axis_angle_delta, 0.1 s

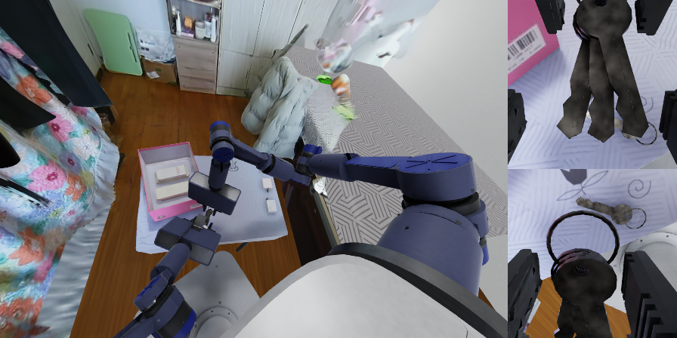R 378 -179 147, -8 12 -99, -84 -54 1, 30. L 354 -138 143, 38 -55 -74, -83 -56 0, 49. Base. Head -40 62. Camera 205 -47 745, 32 -51 -80, -59 -76 25

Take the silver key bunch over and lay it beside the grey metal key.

right position: 0.0 0.0 0.0; rotation: 0.14 -0.26 0.95 0.1; gripper: 1.7
left position: 0.1 -0.2 -0.2; gripper: 4.8
base: 0.0 0.0 0.0
